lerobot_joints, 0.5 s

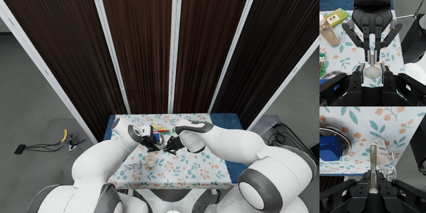R joints 46 -9 -18 -154 75 142 8, 348 44 191, -2 71 -71, -100 -3 0, 8. L joints -13 -24 7 -161 -51 130 73, 346 93 231, 1 -64 -77, -100 -2 1, 27. Camera -100 64 1124, 66 2 -75, 2 -100 -1
{"right_j1.pos": 46.3, "right_j2.pos": -9.0, "right_j3.pos": -18.2, "right_j4.pos": -154.0, "right_j5.pos": 75.3, "right_j6.pos": 142.1, "right_j7.pos": 7.8, "right_grip.pos": 10, "left_j1.pos": -13.2, "left_j2.pos": -24.1, "left_j3.pos": 7.2, "left_j4.pos": -160.7, "left_j5.pos": -50.7, "left_j6.pos": 129.7, "left_j7.pos": 73.1, "left_grip.pos": 32}

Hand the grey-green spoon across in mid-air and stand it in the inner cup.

{"right_j1.pos": 46.4, "right_j2.pos": -9.0, "right_j3.pos": -18.0, "right_j4.pos": -153.8, "right_j5.pos": 75.0, "right_j6.pos": 142.3, "right_j7.pos": 8.3, "right_grip.pos": 41, "left_j1.pos": -13.6, "left_j2.pos": -23.8, "left_j3.pos": 7.3, "left_j4.pos": -160.9, "left_j5.pos": -51.4, "left_j6.pos": 130.6, "left_j7.pos": 74.1, "left_grip.pos": 0}
